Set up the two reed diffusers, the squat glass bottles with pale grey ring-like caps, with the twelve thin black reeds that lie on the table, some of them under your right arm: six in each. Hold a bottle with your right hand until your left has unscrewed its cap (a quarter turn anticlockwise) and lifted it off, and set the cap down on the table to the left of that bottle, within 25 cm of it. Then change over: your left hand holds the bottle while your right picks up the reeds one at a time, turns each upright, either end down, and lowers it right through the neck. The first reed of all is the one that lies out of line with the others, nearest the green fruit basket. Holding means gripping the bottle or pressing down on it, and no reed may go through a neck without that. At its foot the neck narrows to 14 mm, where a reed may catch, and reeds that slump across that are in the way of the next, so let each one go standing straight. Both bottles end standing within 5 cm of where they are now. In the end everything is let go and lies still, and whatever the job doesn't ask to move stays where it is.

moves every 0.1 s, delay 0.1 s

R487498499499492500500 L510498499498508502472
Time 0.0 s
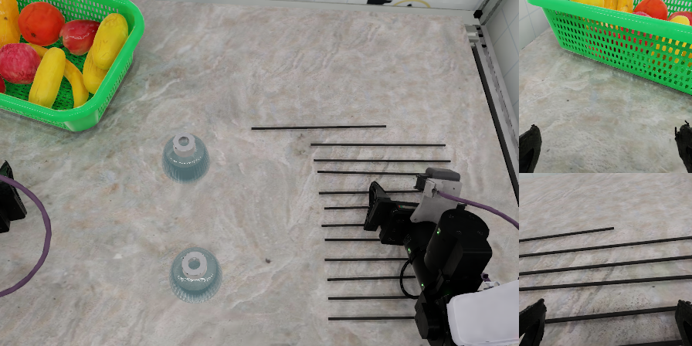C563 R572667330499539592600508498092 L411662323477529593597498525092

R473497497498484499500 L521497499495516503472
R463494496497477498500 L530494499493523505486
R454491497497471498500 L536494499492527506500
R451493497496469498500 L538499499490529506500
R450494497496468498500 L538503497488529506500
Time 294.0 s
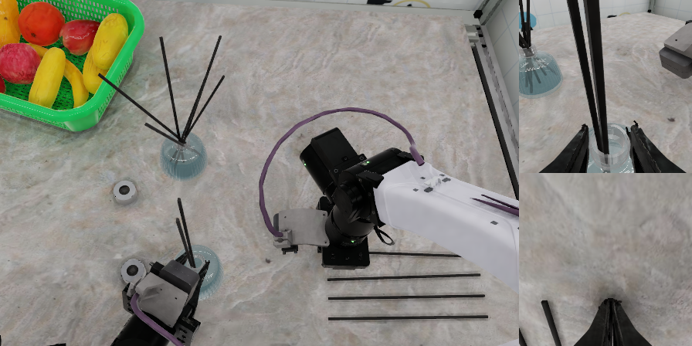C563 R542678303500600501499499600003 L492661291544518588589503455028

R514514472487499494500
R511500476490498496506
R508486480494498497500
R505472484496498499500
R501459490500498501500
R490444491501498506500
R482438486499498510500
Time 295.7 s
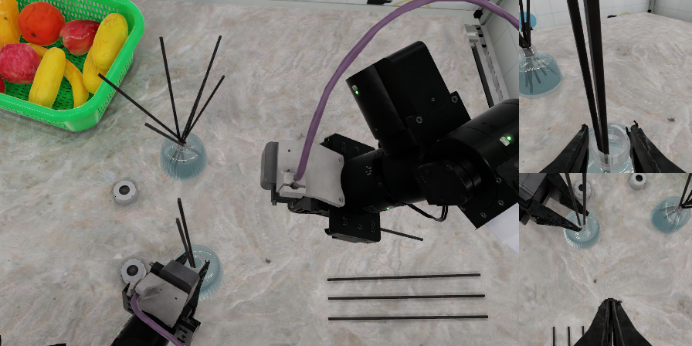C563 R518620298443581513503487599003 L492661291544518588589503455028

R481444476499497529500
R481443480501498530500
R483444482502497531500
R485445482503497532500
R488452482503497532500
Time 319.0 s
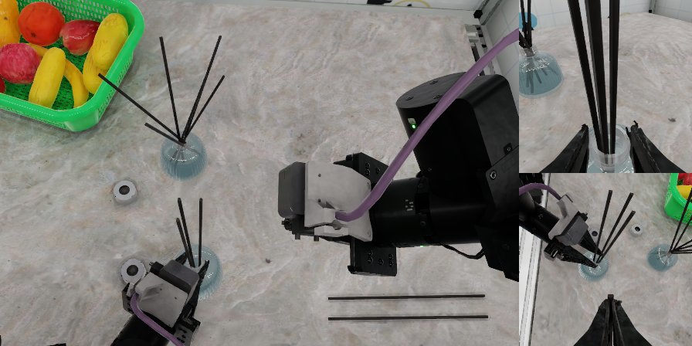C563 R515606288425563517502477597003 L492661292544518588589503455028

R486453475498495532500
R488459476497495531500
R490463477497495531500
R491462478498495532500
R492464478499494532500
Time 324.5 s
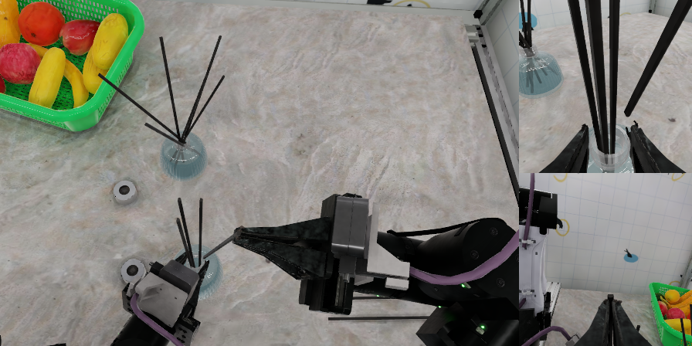C563 R502596281402485512515482597003 L492661292544518588589503455028

R495500501
R497498499
R499496498
R500495499
R500496499
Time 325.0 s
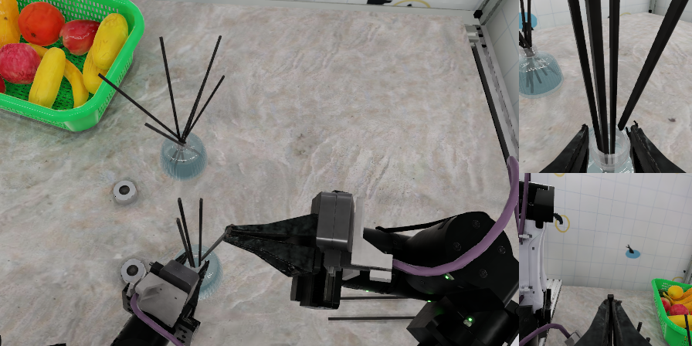C563 R501598282402486512514483598003 L492661292544518588589503455028

R499496499
R499496499
R500496499
R500497499
R499497499
R499497499
R499497499
R499497499
R499497499
R499497499
R499497499
R499498499
R499498499
R499494497502499501500
R499491495502498502500
R497495497
R496499500500499500500
R494503503
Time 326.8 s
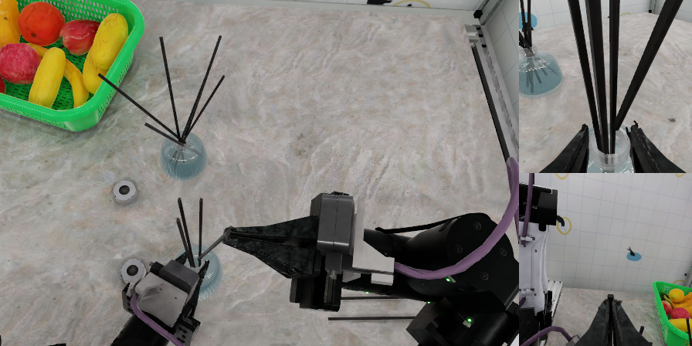C563 R500597281402485511513482597003 L492661292544518588589503455028

R494506504498499498500
R493507505498499498500
R494508505497500498500
R494508505498500498500
R494508506498500498500
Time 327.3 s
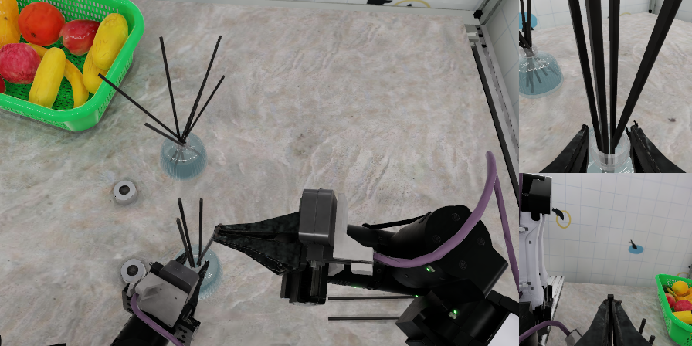C563 R498601283401489511512486598003 L492661292544518588589503455028

R493509506498499497500
R493509506498499498500
R494508504497499498500
R495506503497499498500
R496507502496499498500
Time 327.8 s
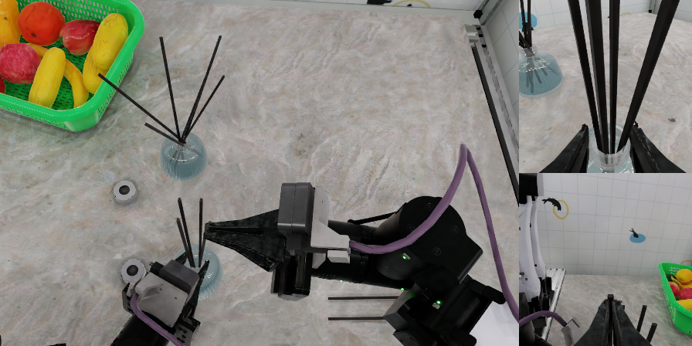C563 R496606285401494511512489599003 L492661292544518588589503455028

R496508502495499497500
R496510503495499497500
R496511504495499497500
R496512504495499496500
R497511504495499496500
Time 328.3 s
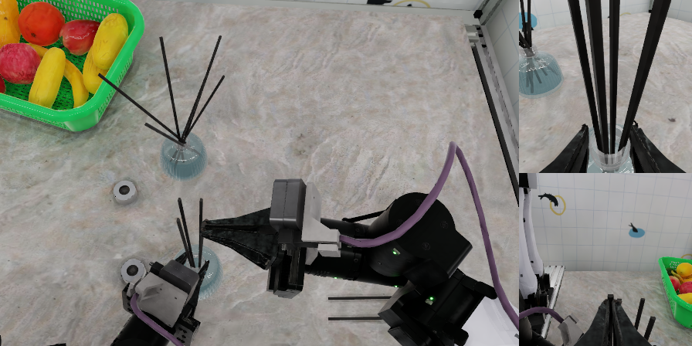C563 R494609287401497513513492599003 L492661292544518588589503455028

R498511504495499497500
R498512504495499496500
R498510503495499497500
R498507501496499497500
R499506500496499498500
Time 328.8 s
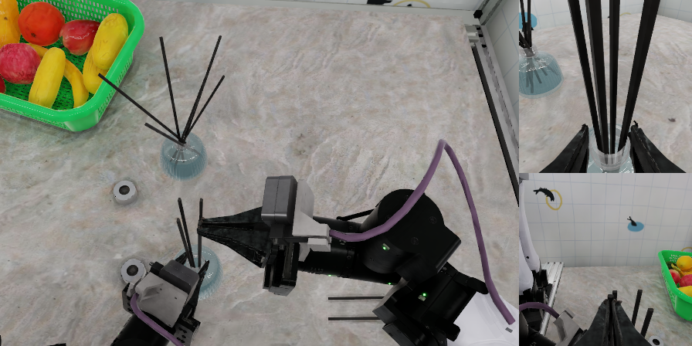C563 R494611288401499513514494599003 L492661292544518588589503455028

R499506500496498498500
R499506500496498498500
R499506500496498498500
R499505500497498498500
R499505499497498498500
R499505499497498498500
R499505499497498498500
R499505499497498498500
R499505500497498498500
R499504499497498498500
R499504499497498498500
R499503498497498499500
R499502498497498499500
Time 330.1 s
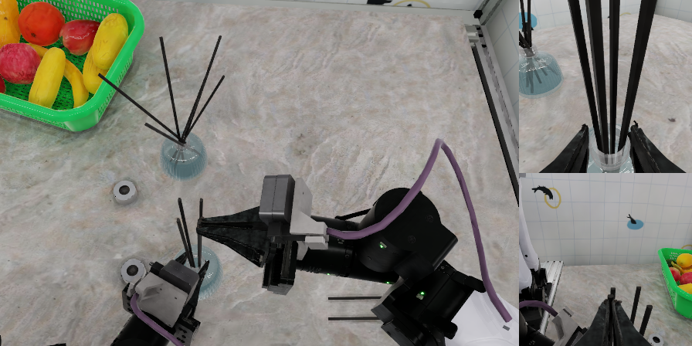C563 R494612289401499514514495599003 L492661292544518588589503455028

R500502498497498499500
R499502498497498499500
R499502498497498499500
R499502498497498499500
R499502498497498499500
R500502498498498499500
R500502498498498499500
R497510500496498497490
R495518503494498495497
R495518502494498495498
R496513500495498496498
R498510498496498497498
R498511499496498497498
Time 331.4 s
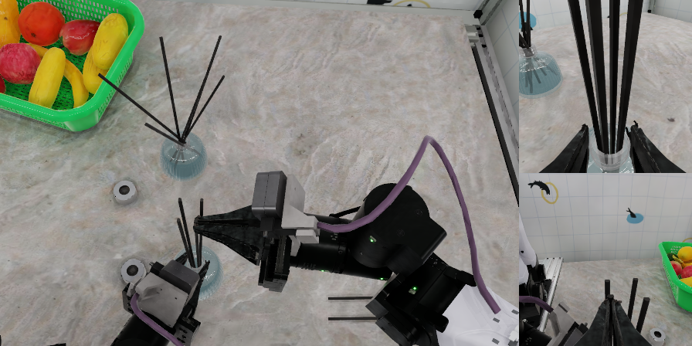C563 R493615290401502514514497599003 L492661291544518588589503455028

R499511499496498497514
R499511498496498496511
R499510498497498496507
R500503498
R499499499
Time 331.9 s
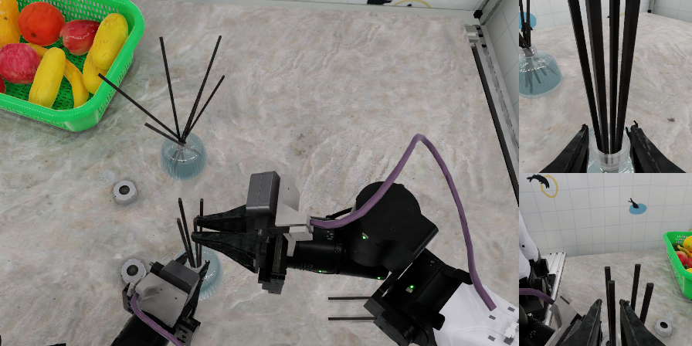C563 R492618290401507513513502599013 L492661291544518588589503455028

R499497499
R512477493504499503500
R525458487506499505500
R533452485507499502500
R534456485508498499500
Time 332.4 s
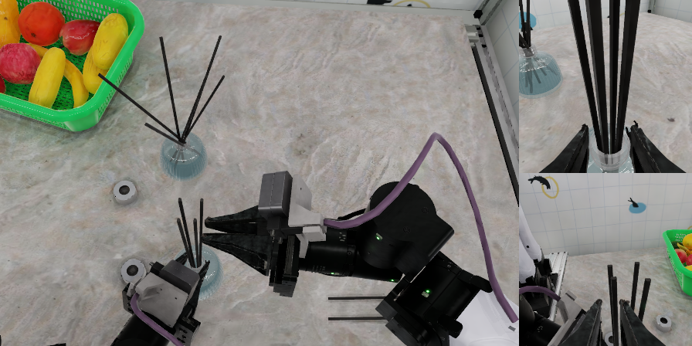C563 R498611288401504514514501599013 L492661291544518588589503455028

R529478488504497491500
R527499490501497485500
R526508489500496482500
R527508487500496482500
R527506485501495483500
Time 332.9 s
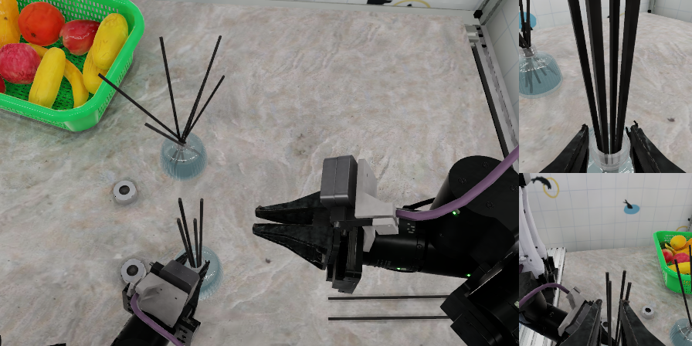C563 R509605288403517516516498599013 L492661291544518588589503455028

R527505484502494484500
R527506483502494484500
R526507483502493484500
R527510483501493482500
R527515484500492480500
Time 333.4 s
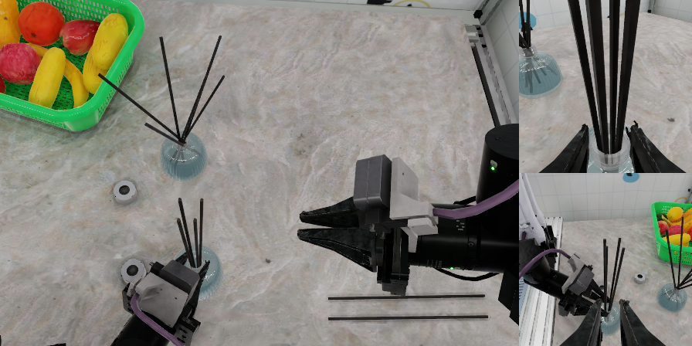C563 R520605287408535516515494599013 L492661291544518588589503455028

R528522483500492477500
R528529482500492475500
R525538484500493473500
R523544488500494471500
R521547492501495470500
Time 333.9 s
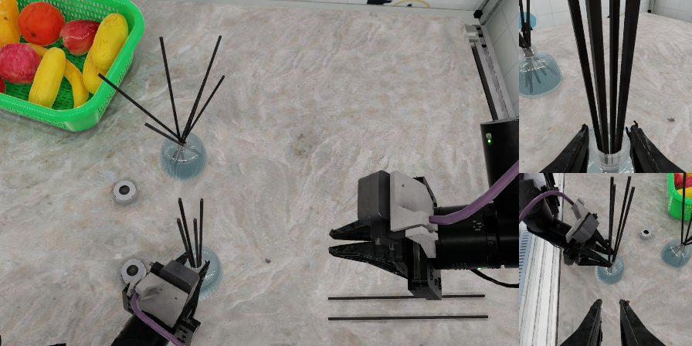C563 R529616285421561511510494599013 L492661291544518588589503455028

R520549495501495470500
R516539496501496477500
R517542497500497477500
R517544498500497475500
R513536498500497480500
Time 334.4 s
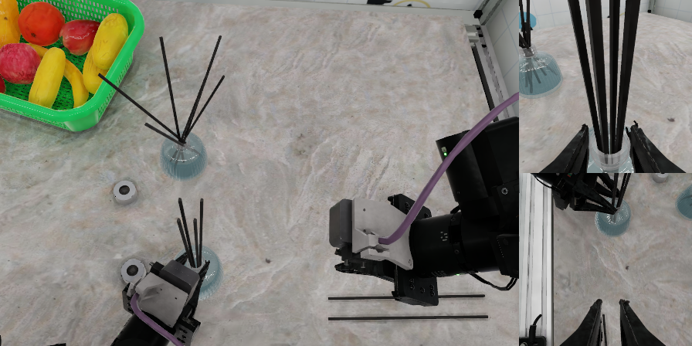C563 R533630284440579509505493600013 L492661291544518588589503455028

R514536502501498479500
R516539505502499477500
R513532504502499482500
R514535505502499480500
R515537507503499478500
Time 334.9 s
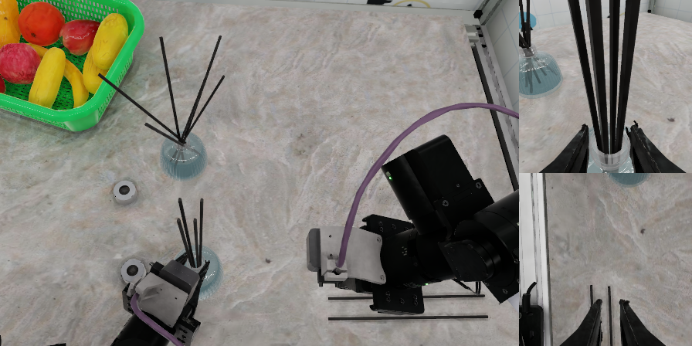C563 R537644284463593506500494600013 L492661291544518588589503455028

R512531505502499481500
R514535505502499479500
R514533507503500479500
R512531505502499482500
R510528506502500487500
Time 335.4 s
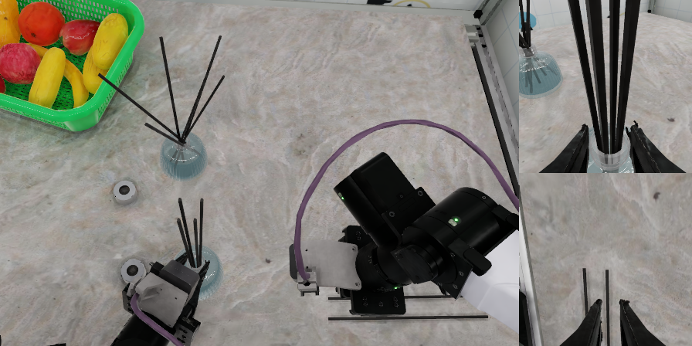C563 R540657284484599504497495600013 L492661291544518588589503455028

R507523508504500492500
R504522506503499494500
R503520505502498496500
R503517504502498496500
R503514503502497497500
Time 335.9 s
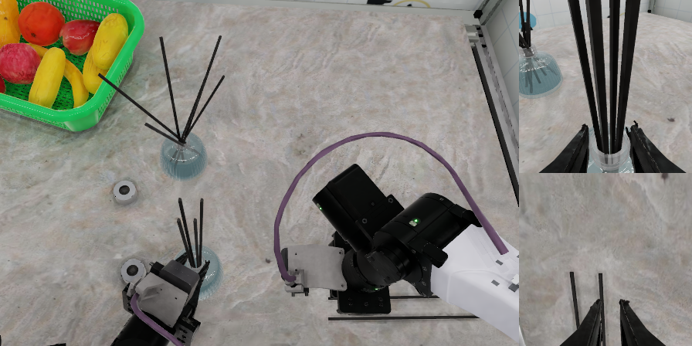C563 R540665287491599506498494600013 L492661291544518588589503455028

R503513502501497497500
R503513501501497497500
R504513501501497496500
R504513500501497496500
R504509500501497496500
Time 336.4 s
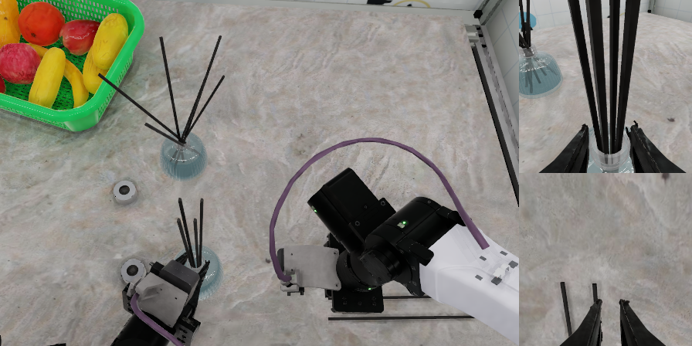C563 R540669288491599507498493600013 L492661291544518588589503455028

R505507498500497497500
R505505498500498497500
R506505497500498497500
R506505497500498496500
R506504497500498496500
R506504497500497496500
R506504496499497496500
R506504496500497496500
R506504497500497496500
R505504497500497497500
R506504497500497497500
R506504497500497497500
R511514492494500493512
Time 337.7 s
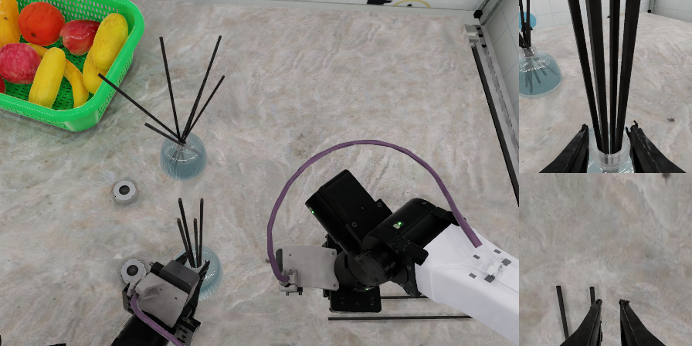C563 R540670288491599507498493600013 L492661291544518588589503455028

R515523488490502489512
R517526486488502488506
R516523486489501489500
R514517488491500491500
R513515489492499491500
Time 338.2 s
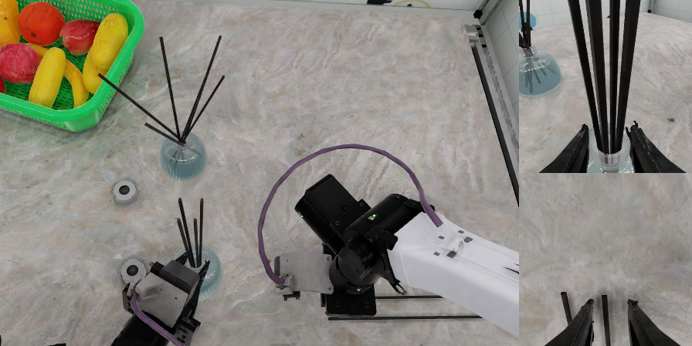C563 R542677285500600496501504600024 L492661291544518588589503455028

R513513489493498492500
R513514489493498492500
R513514489494498493495
R513513489494498493495
R513513488495498493493
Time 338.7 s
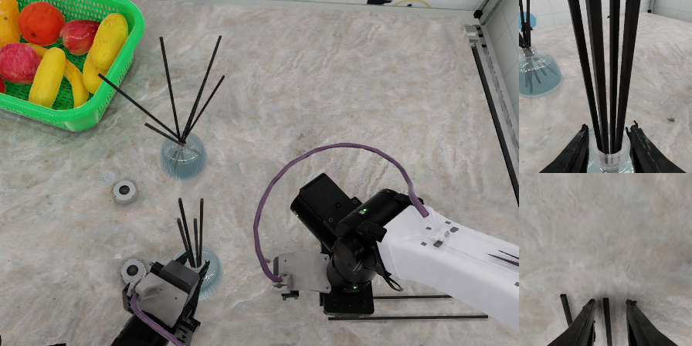C563 R542678286503600494501506600020 L492661291544518588589503455028

R513513487494498493493
R514513486494498494493
R514513485493498494494
R514513484493498494495
R513513482492497494495
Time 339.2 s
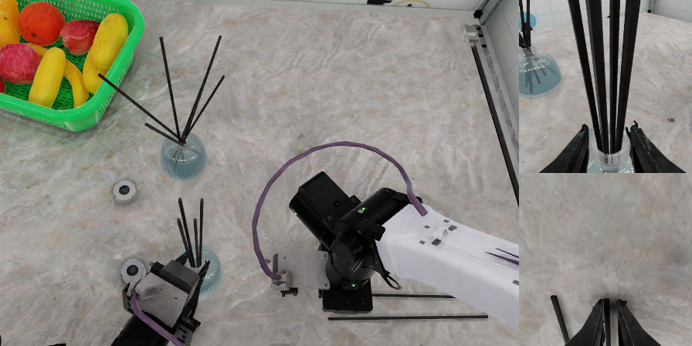C563 R542678287504600497502503600007 L492661291544518588589503455028

R513513481491498494495
R513513480490498495500
R513513479490498495500
R513513479490498495500
R513513479490498495500
R510498482494497497506
R506484485497497500500
R503471488501497502500
R500458492504497505500
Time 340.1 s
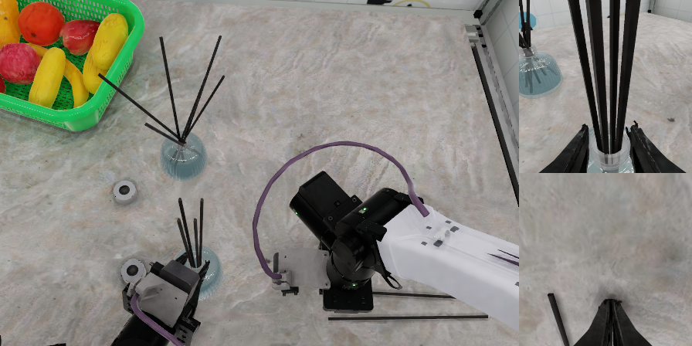C563 R543675287503600499502501600003 L492661291544518588589503455028

R489446494503497509500
R480438494501497513500
R472435491499497517500
R468436488498498519500
R467436485497498522500
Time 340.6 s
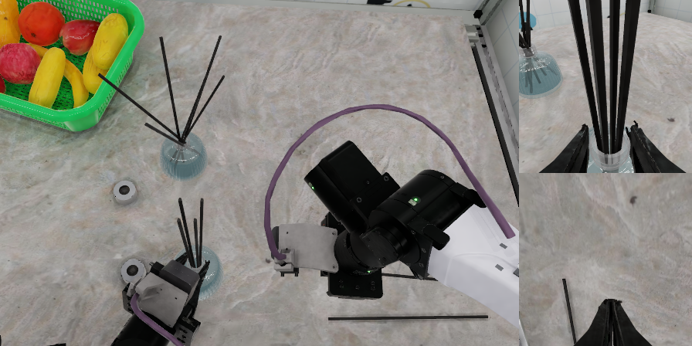C563 R533652291483598509502491600003 L492661291544518588589503455028

R466435485498498524500
R468435486499498525500
R469434486500498526500
R471436487500497527500
R473437487500497528500
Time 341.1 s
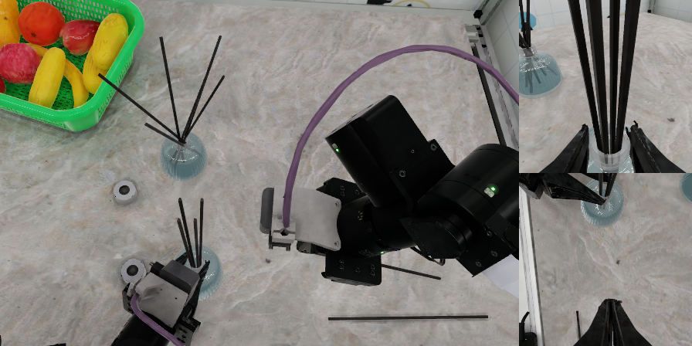C563 R521628290454588511506491599003 L492661291544518588589503455028

R475438487501497529500
R477438489503498530500
R479437492505498531500
R480436495507498532500
R481437496508498533500
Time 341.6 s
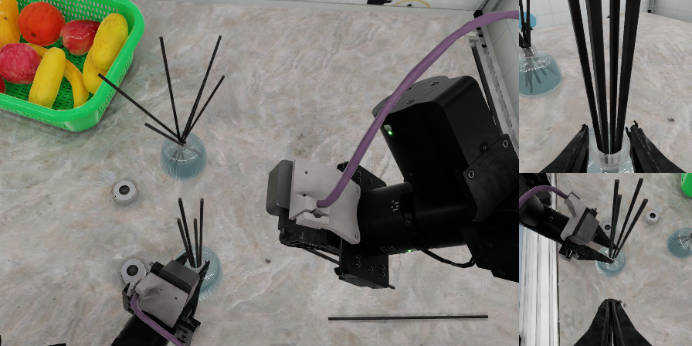C563 R514609286429570511510494599003 L492661291544518588589503455028

R482438496508498534500
R485442496509498534500
R487449495508498533500
R489455495508498532500
R490455495509498532500
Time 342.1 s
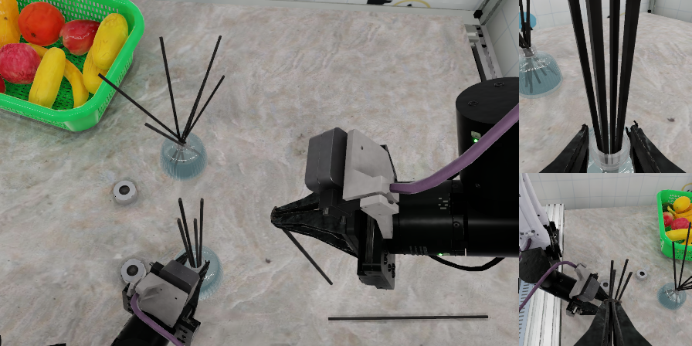C563 R510594285411542516514494599003 L492661291544518588589503455028

R492457495510499532500
R493457495511499533500
R496464495511499532500
R500469496512499531500
R497478500511499523500
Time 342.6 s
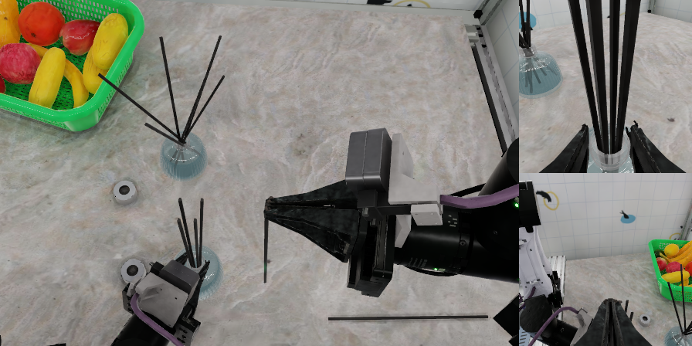C563 R508588285402508519519499598003 L492661291544518588589503455028

R494483502511499516500
R493486503511499511500
R493492503510499508500
R493498504508500506500
R494498504507500504500
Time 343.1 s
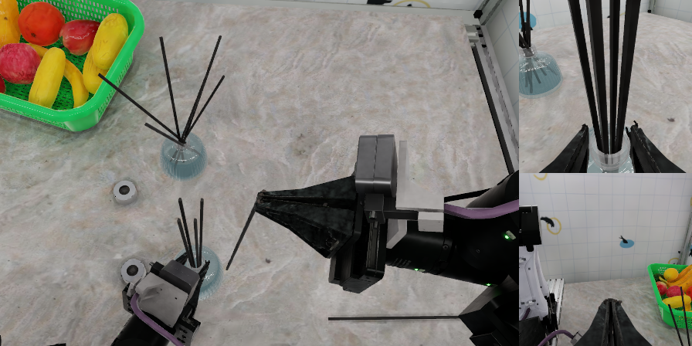C563 R506588286402496518519497598003 L492661291544518588589503455028

R496497502507501504500
R496496502507501504500
R496499502507501503500
R496500504506501503500
R498497503506502503500
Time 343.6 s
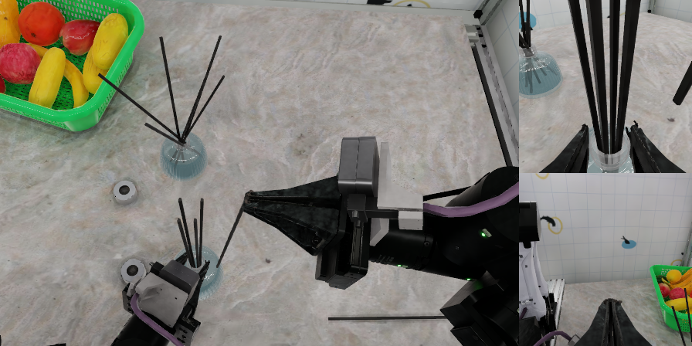C563 R504590287402495517517497599003 L492661291544518588589503455028

R499496502506502503500
R500494501506502503500
R501494501506502503500
R501494501506502503500
R501495501505502502500
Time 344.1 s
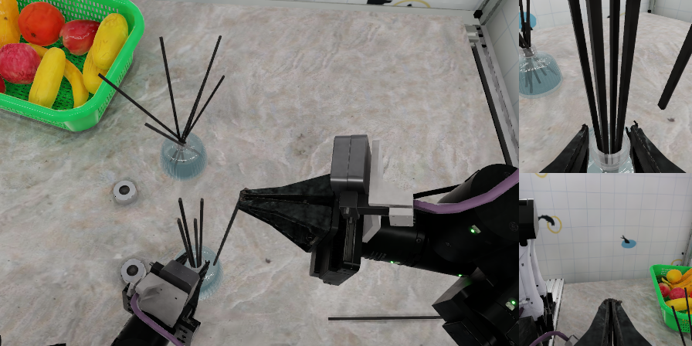C563 R503591287402495517517497599003 L492661291544518588589503455028

R501495501505502502500
R501495501505502502500
R501495501505502502500
R501495501505502502500
R501495501505502502500
R501495501505502502500
R501496501505502502500
R501497501504502502500
R500497500503501501500
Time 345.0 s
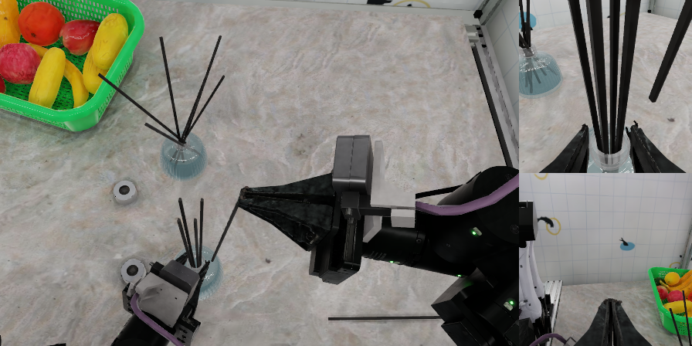C563 R503590288402493517517495598003 L492661291544518588589503455028

R500497500503501501500
R500497499
R501497500
R501498500
R501498500
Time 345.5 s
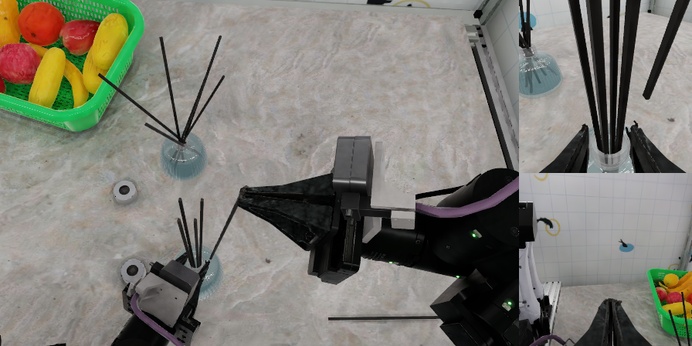C563 R503590288402492517518495598003 L492661291544518588589503455028

R501498500
hold
R501498500
hold
hold
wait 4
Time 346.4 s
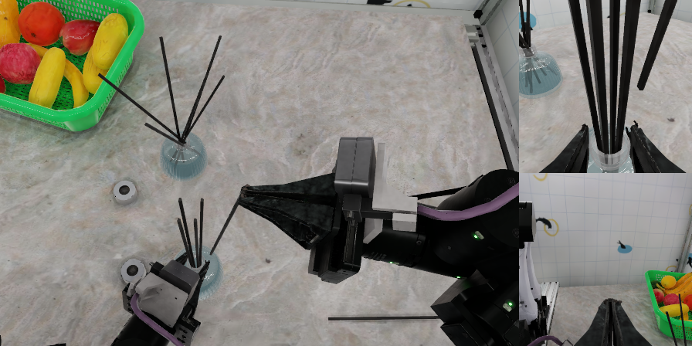C563 R503590288402491518519493598003 L492661291544518588589503455028

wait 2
R495503501499499499500
R491507503498498499500
R491506503
R491507504
R490508504498498498500
R490509504498498498500
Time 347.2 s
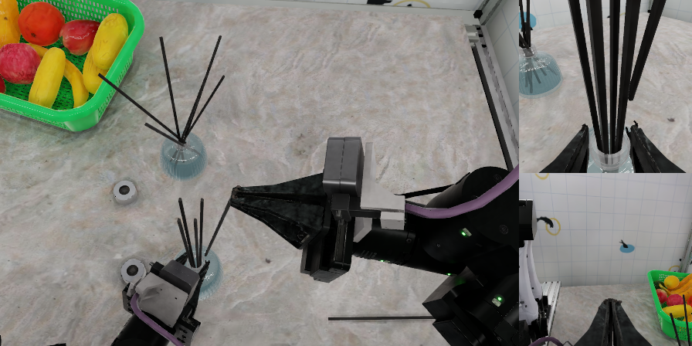C563 R501591288402493516517494598003 L492661291544518588589503455028

R493505504
R493504503
R492503503499498500500
R491505503
R491506504498498499500
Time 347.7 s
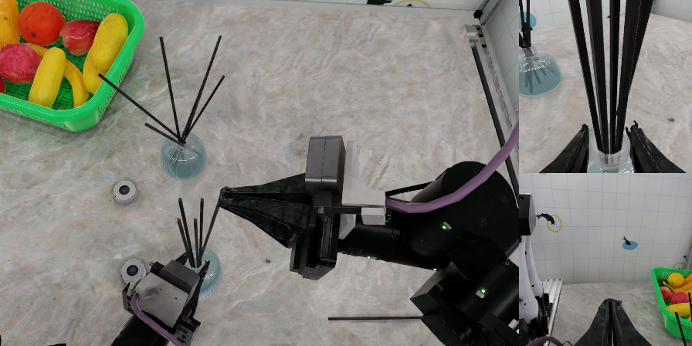C563 R498594289401494515515494599003 L492661291544518588589503455028

R494504502
R496502502
R497501501
R497501501
R497501501
R497501501
R497501501
R497501501
R497501501
R497501501
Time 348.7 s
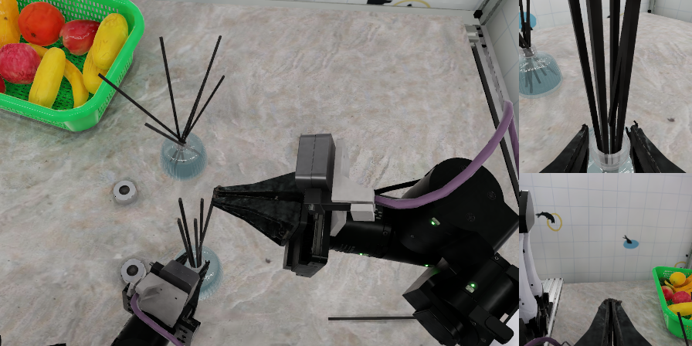C563 R497594289401494514515495599003 L492661291544518588589503455028

R498500501
hold
R500497499
R500497499
R500497499
R499495499501499501500
R499494499
R498497500
R497500501500500500500
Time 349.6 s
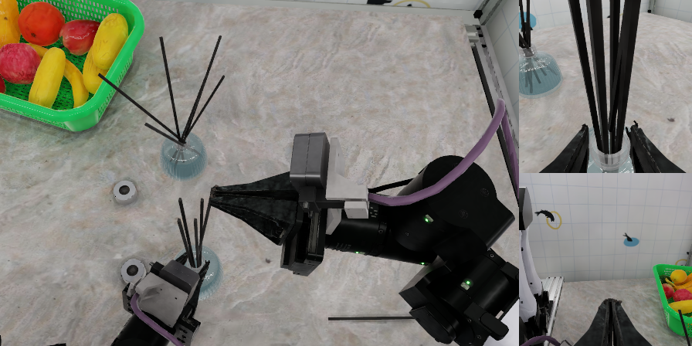C563 R497595290401495514514496599003 L492661291544518588589503455028

R496502503499500499500
R496504504
R495507506498500498500
R495508507498500498500
R494509508497500498500
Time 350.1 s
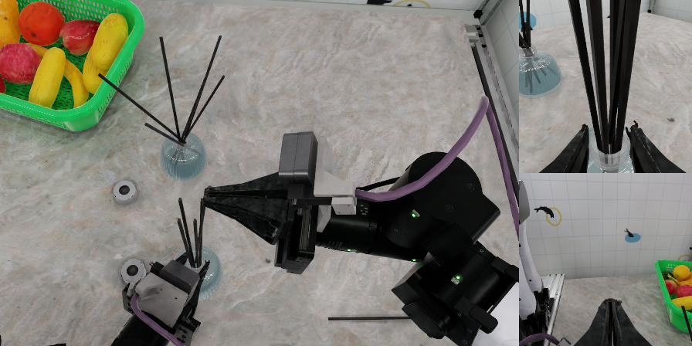C563 R495599291401498514514498599003 L492661291544518588589503455028

R495508508498500498500
R495508507498500498500
R495507507498500498500
R495506507
R496505507499500499500
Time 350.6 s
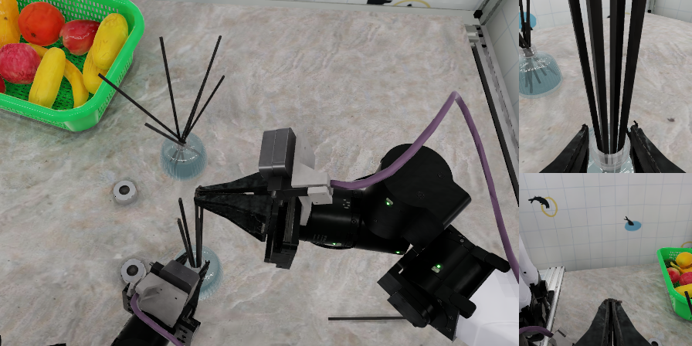C563 R493604294401503514514502599003 L492661291544518588589503455028

R496505506
R497503506500501499500
R498502505
R498502505
R497503505500500499500
